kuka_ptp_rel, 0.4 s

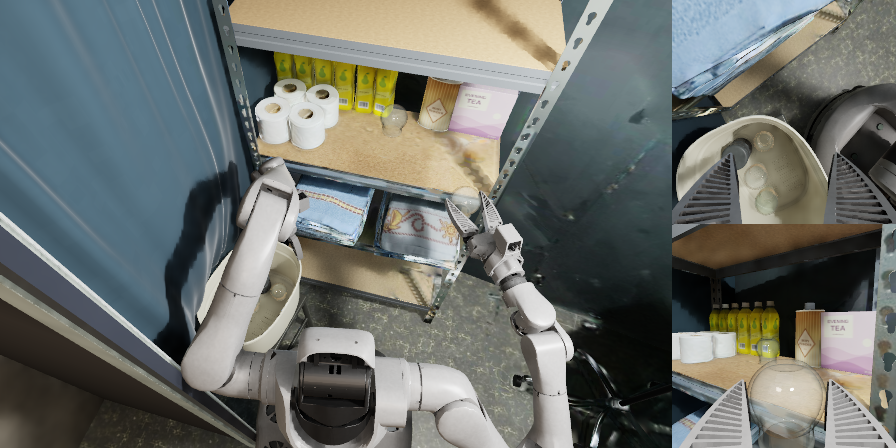R joints -87 -37 65 -150 77 -41 6, 482 -310 706, 95 32 -2, 32 -95 1, 85. L joints -87 -20 -171 -93 -140 20 -48, 497 182 395, -3 -7 -100, -74 -66 7, 105. Camera -182 -8 1538, 56 3 -83, 6 -100 1

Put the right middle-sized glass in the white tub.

R: PTP_REL {A1 -3.25, A2 8.96, A3 -5.62, A4 -5.13, A5 -10.04, A6 3.07, A7 6.86}
R: GRIP(80.1)
L: GRIP(105.6)
